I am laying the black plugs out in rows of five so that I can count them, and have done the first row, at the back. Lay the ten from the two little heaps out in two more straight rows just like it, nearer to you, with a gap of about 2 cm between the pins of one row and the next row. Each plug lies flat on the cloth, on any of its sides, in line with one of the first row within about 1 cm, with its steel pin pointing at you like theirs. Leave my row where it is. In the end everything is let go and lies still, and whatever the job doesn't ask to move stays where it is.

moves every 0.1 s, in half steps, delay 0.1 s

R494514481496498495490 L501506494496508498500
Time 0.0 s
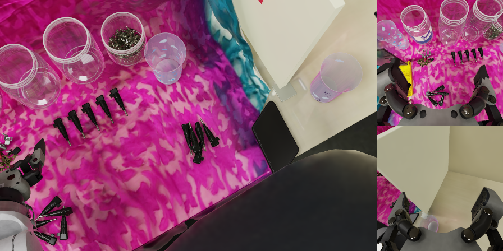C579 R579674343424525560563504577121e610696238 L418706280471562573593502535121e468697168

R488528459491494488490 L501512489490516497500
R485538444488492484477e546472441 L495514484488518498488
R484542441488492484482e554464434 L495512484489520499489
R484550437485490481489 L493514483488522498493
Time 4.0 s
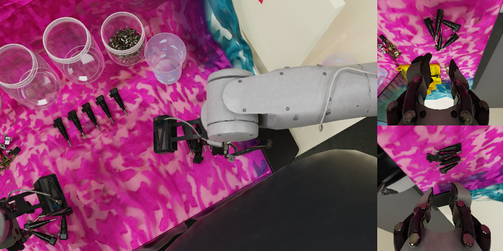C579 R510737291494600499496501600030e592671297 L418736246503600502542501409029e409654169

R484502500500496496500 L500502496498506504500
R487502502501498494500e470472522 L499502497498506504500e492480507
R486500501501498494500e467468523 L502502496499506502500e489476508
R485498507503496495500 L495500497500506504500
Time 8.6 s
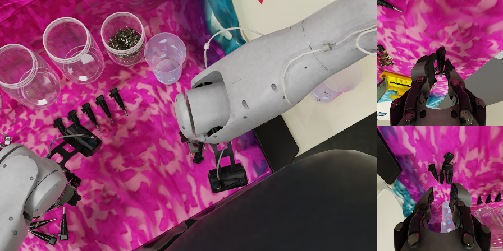C579 R507741290500600500403500474030e564625309 L437744264500600501586501449014e410655194

Re474470490 L501502498498394499490
Re475472491 L502504496498442499490
R502498508 L504504497500488500490
hold
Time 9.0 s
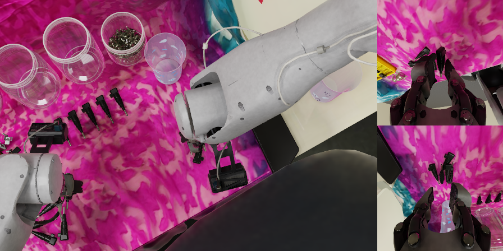C579 R507740290500600501404500474030e561622308 L437744264500600501600500502014e411657193

hold
hold
hold
hold
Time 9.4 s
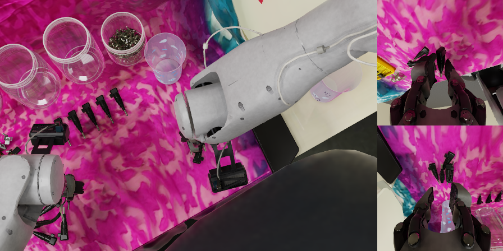C579 R507741291500600501404500474030e561622308 L438744264500600500600500502014e411658193

L498498504
L498498504
hold
hold
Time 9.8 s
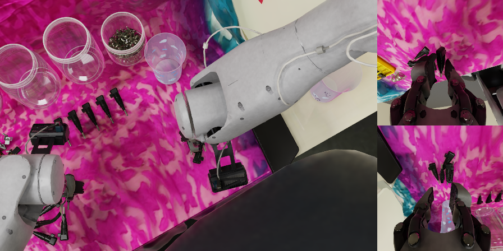C579 R507741291500600501403500474030e560622307 L437744264499600501600501502014e412658194

hold
R496516482 L515508522500486500490
R491532466 L532516542500472500490
R492542457e457520488 L547520555501472498490
R493542459e454518484 L548524554499474497490
R499530477 L538522539498482499490
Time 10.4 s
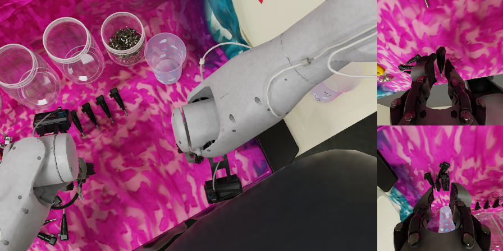C579 R505746285499600500403499475030e556625306 L443747273499600501598501520014e416661201

R498534478 L536524538498482499490e530512546
R497542480 L539528546498476499490e537514550
R502538480 L533520541500482500490
R502532488e478518490 L527526533501480498490
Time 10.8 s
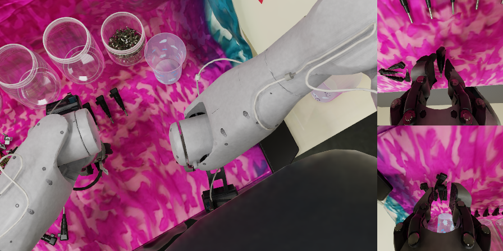C579 R504753281500600501403500474030e551630304 L450751282499600500594501535013e423665211

R500532496e481516489 L526540532500472500490
R503524499 L523544517498480499490
R501516498 L517540502499492497490
R497508510 L503528495
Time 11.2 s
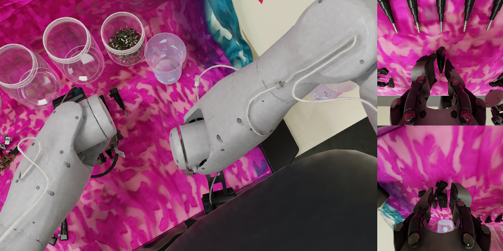C579 R504758280500600501403500474030e548633303 L454758288499600501588501548013e430669216

R495504522 L506518494
R493502530 L506510497498500499514
R494500531 L506506497498500499505
R495500527 L505504496498500499508
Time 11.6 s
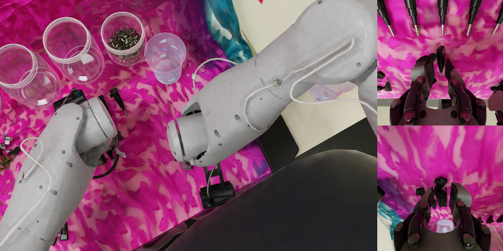C579 R503759284500600500403500474030e548633303 L454760288499600500587501549018e431671216

R496500523 L503504495
R500500513500500500482 L505488496
R501500507501500498482 L504472497500502500500
R501502503501500498484e491494495 L480462482502518501500
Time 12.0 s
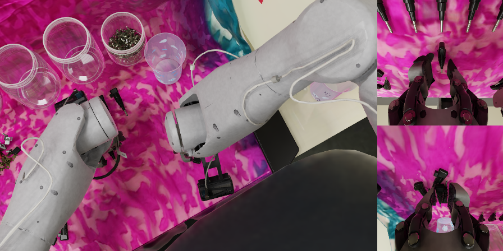C579 R502759288500600500403500474019e548633303 L455759287499600499587501549023e430670215

R500502500500500500493 L456460467502532501500
R500502500500500500494 L463476475500520500500
R503486499500500500495 L463488473502518501500
R501472498500500500495 L456494460502530501500
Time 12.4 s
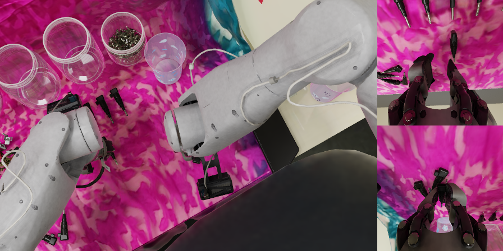C579 R502759288500600500403500474013e547632303 L450754282500600500594500534023e423666210

R498474499 L459498466499520502500
R493474501502512501490 L461496467499520502505
R490472497500524500490 L456494460502530501505
R489478496499516502490 L457498465501520503500
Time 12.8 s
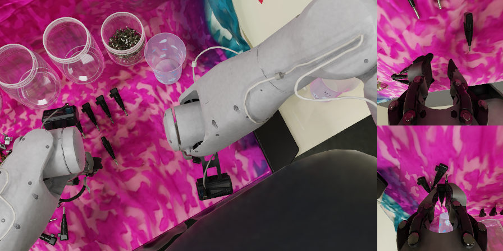C579 R502754288501600501402501480013e548629303 L442753274500600500599500516026e418663204

R485480494499518502490 L459496466499520502500
R482476490500530500490e491486495 L456494460500532500500
R483482493500520500490e488484493 L457494470501518503500
R481484494502518501490 L463488471501520503500
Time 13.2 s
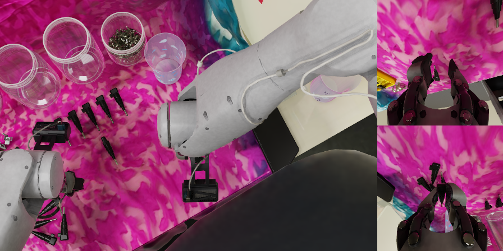C579 R500750286501600500400501497013e549627303 L434753266500600500600500498027e413659196

R477482492502526501490 L466480470502528501500
R479484493501518503490 L466484475502518501500
R469478490499522502490 L470478479500522500500
R460470485500532500490 L467468473500532500500
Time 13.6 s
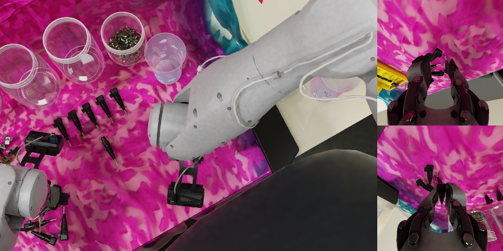C579 R496747285501600500401501512013e547626302 L429751260500600500598500481027e409655190

R453468486501532503490 L463466473501534503500
R461474488501532503490 L470472476501534503500
R478486495502560501490 L485484490502562501500
R489494499502586501490 L491494500502590501500
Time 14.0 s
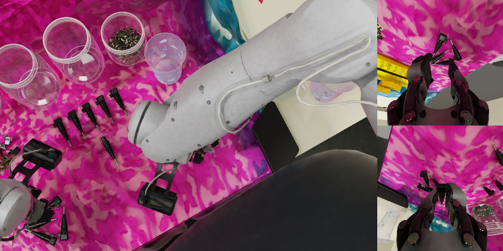C579 R489742282500600500408500540013e545625301 L423746254500600500588500453027e407650185

R498500499500594500490e527542517 L496496503502556501500
R501502498498594499490e534552521 L496496503501512503500
R502502492496596500490 L496496503
R502502496497596501490 L496498503
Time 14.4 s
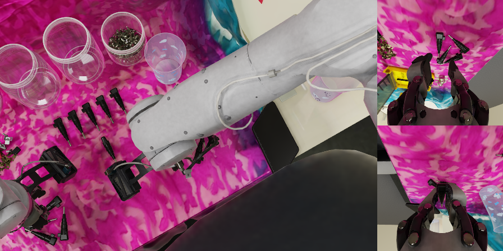C579 R488741282501600501455499589013e549632303 L423745254500600501569501428027e406648185

R499502497499596502490 L496498503
R502502496498594499490e530556507 L498498504
R501502494498594499490e532564504
R500502491496596500490
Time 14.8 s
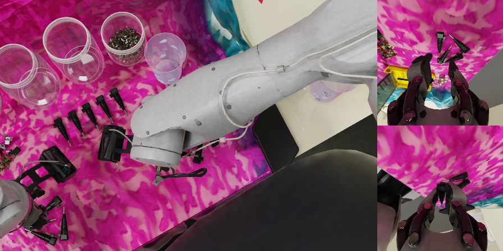C579 R488741283501600501524498597013e553640305 L422745254499600501569501428027e406648185

R500502491497554501490
R501502494497514501490
R502502496
hold
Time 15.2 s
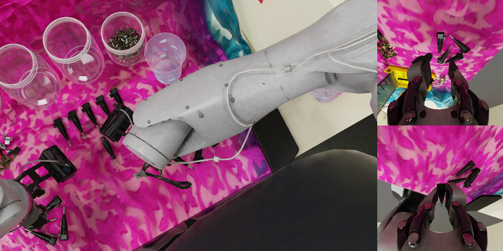C579 R488741282500600500554500584013e557647305 L422745254499600501569501428027e406648186

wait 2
R476510510500510500490
R454520522500522500490
R439526528500526500490
R436528525500526500490
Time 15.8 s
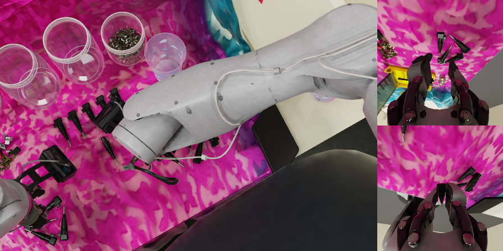C579 R482744286500600499562500578013e553650303 L422745254499600501569501428027e406648186

R459518512500514500490
R459518512500514500490
R447522521500522500490
R460516515500516500490
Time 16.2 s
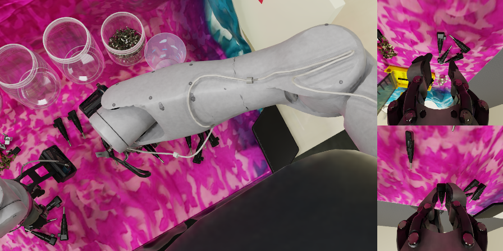C579 R473748290500600500572500569013e545654297 L422745254499600501569501428027e406648186

R459520512500516500490 L500526500500502500500
R448528520500522500490 L499552502500506500500
R463518514500514500490 L504544493497504496500
R469526506498516499490 L505546491496504498500
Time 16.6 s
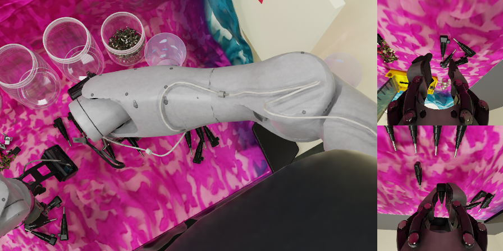C579 R464752294500600500581500559013e536658288 L422750256499600502568502426027e407650188

R466540511498522499490 L504558497498506499500
R477542505500518500490 L507558492496506498500
R490534492500508500490 L506544489
R497524494 L504528493
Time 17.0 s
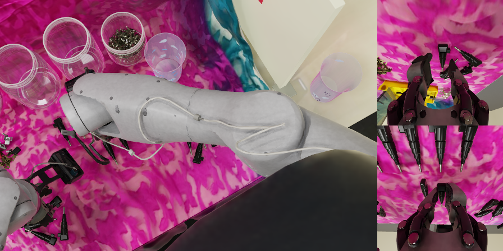C579 R459759297500600499587500550013e527661277 L421759256499600501565501424027e409654190

R501516498 L506520494
R501506498500500500514 L503510495501500498485
L504506493501500498485
R500500500500500500507 L502506492498500499486
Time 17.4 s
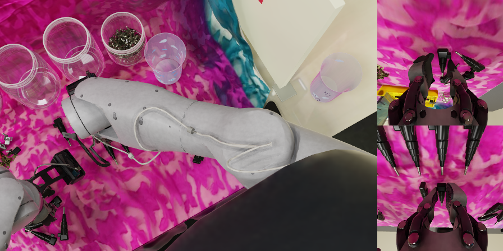C579 R459762296500600499587500549019e525663272 L422762256500600501565501424018e410655191

L504506493498500499493
R499484502 L504488493498500499495
R498468499500498500500 L504472493498500499495
R519452503500482500500 L504470502500486500495
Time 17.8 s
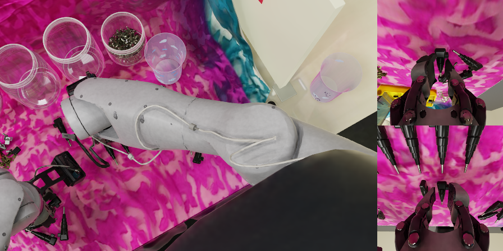C579 R459760295500600499587500549023e527662275 L422761254500600500565500424014e410655191

R538446505502468501500 L501474510502472501490e500504488
R534464509502478501500 L502484505501482498490e501508489
R547484510500480500500 L506492501501482498490
R564492503501474498500 L508492502500476500490
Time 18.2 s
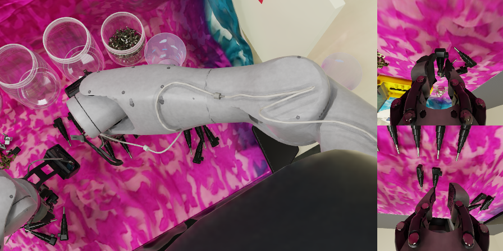C579 R464752295500600499578501562023e537657290 L422756256499600501575501434013e409655189

R565496506501476498500 L510490503498480499490
R565498506500476500504 L509490505499480497490
R571498504502472501500 L511490508501476498490
R564500503501478498500 L511492506500480500490
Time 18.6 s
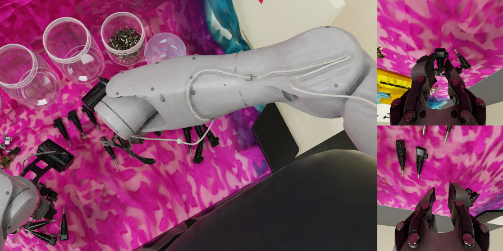C579 R477751295500600499565501576025e548654298 L423754257499600501585501448013e409655189

R564498503501474498500 L515492506499476497490
R570494502500466500500 L516490509501470498490
R551496503501478498500 L510494508500482500490
R545486504501480498500e541486516 L512494507499482497490
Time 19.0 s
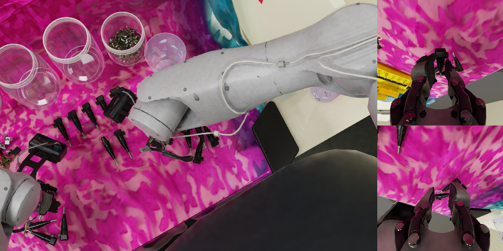C579 R489751294500600499549501587026e558650304 L425752259499600501593501464013e410656189

R547476501500472500500e547480519 L512492507499474497490
R538480502500480500500 L511494506500482500490
R537478504502476501500 L521484516500480500490
R545472502500466500500 L532472529501470498490
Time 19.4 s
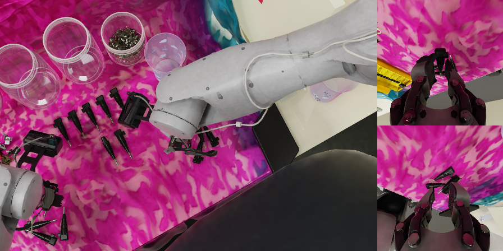C579 R497747294500600499533501594026e565646307 L426751261499600500598501479013e410657190

R546472503501464498500 L534470534501468498490
R538474505503464499500 L528474531501468498490
R523486504500436500500 L516484520501482498490
R509494505500408500500 L504492509
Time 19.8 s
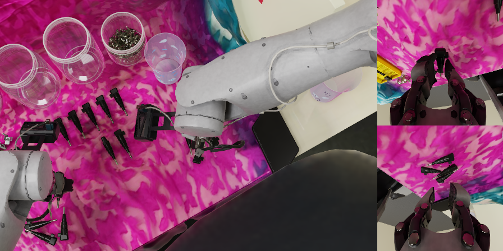C579 R504742294500600499503501600026e570640310 L432746266499600500600501501013e411658194

R503498506503398499500e497490501 L499496502e493482508
R501498503503398499500e500498500 Le493480508
R501502498500400500500 L495498502
R503502499500400500500
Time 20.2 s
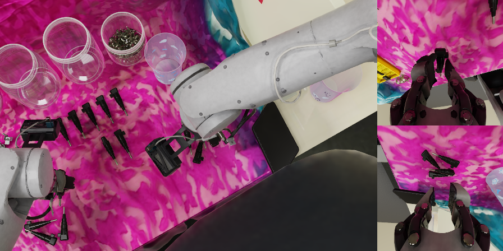C579 R505742294500600500434500575026e570636310 L432745266500600500600500502013e411656195

R502500501501400498500
R502498501501400498500e502500501
R502500501500400500500e504502500
R501500498500400500500 Le494484506
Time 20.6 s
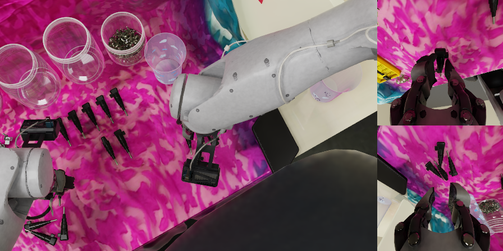C579 R505742295500600501400500509026e569634310 L433746266500600500600500502013e411656195

R505500498501436498500 L499498502e494484506
R508500502502470496500e488480498 L495496502
R505500503501494498500
hold
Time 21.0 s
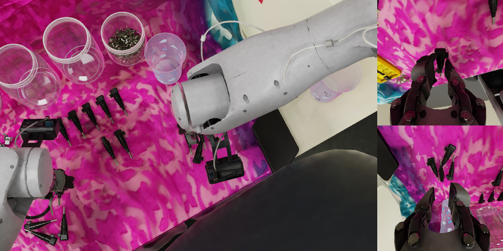C579 R506742295500600501404500474026e568632310 L432745267500600500600500502013e410654196

hold
hold
hold
hold
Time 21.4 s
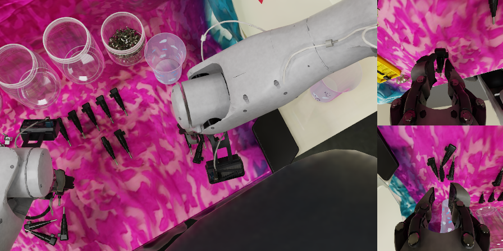C579 R506742295500600501404500474026e568632310 L432745266500600500600500502013e411654196

hold
L515510518500486500490
L531520535500472500490
Re480472496 L547526544501470498490
Re472464494 L547530539501470498490
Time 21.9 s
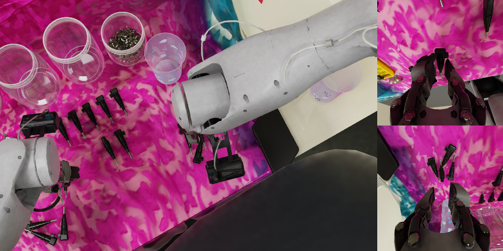C579 R506742294500600500403500474026e567631310 L435747271499600501599501516013e413657200

R502498505 L544532540498470499490
L543534537498470499490
Re471466491 L541540534499470497490
Re464458487 L535548528499468497490
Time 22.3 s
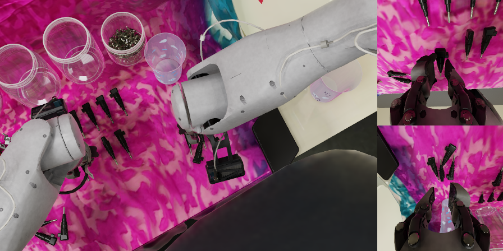C579 R505742294500600500404500474026e564628309 L443753280498600501593501538013e420663208

R502498508 L522546514498480499490
L513540500498494499490
R502528501496498500500e466490488 L506528494
R502554501490494497500e453506486 L506518494
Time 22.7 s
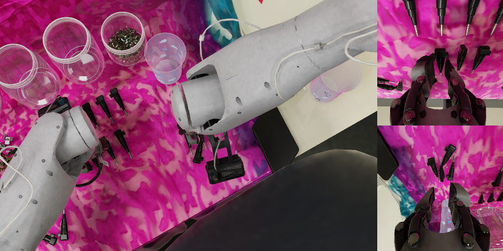C579 R505743294500600500404500473026e560625308 L446761283498600500587501549013e426668212

R505566507492492493500 L505510498499500497514
R501568503490494497500 L505508498499500497505
R503556499494496499500 L505506498498500499508
R502540501 L506506497
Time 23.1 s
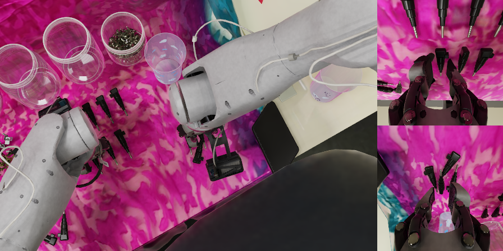C579 R506755295502600493405500469026e554630306 L446762283499600500587501549020e426669212

R498524499 L506488497
R498514499 L505472496
R499506502498500499486 L492462482502508501500e474490472
R499502502500500500486e483490493 L481462464502516501500e464486457
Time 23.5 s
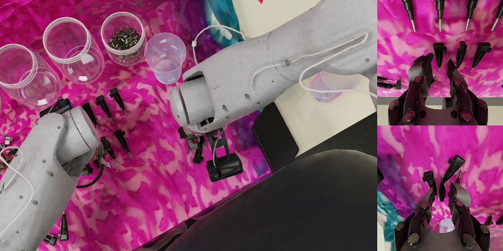C579 R506760294503600492405500469024e553634305 L447759282499600500588501548023e425668211

R498502504502500501486 L477480446501516498500
R498500504500498500493 L476494439498516499500
R496482503 L475500434497518501500
R496466503503500504500 L475502434500518500500
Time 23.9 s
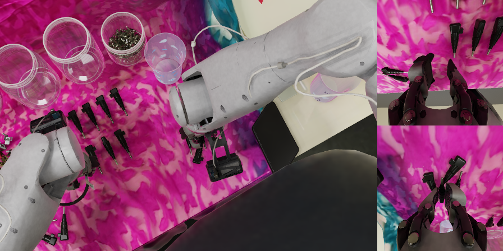C579 R506760294504600492405501468012e551633305 L442754273499600500593501537023e418664201

R485460503511498506500 L476500432500516500500
R474462502517494507504 L476498432497516501500
R463466496511492506500 L476486439498518499500
R464470494502492501500 L480478446498516499500
